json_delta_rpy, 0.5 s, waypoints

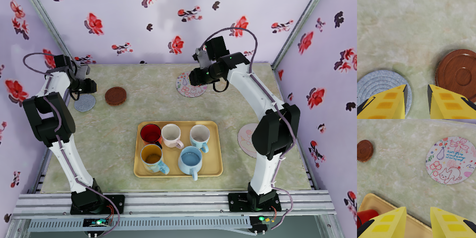R 450 -86 212, 42 42 -80, 41 -88 -24, 28. L 515 411 75, 47 -15 -87, -2 -99 16, 24. Camera -114 1 854, 51 -2 -86, -1 -100 1

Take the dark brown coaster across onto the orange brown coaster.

{"right": {"position": {"x": 0.0, "y": 0.0, "z": 0.1}, "grip": 0.31}, "left": {"position": {"x": 8.0, "y": 9.6, "z": 45.0}, "rotation": {"roll": 3.0, "pitch": -5.7, "yaw": 0.4}, "grip": 0.27}}
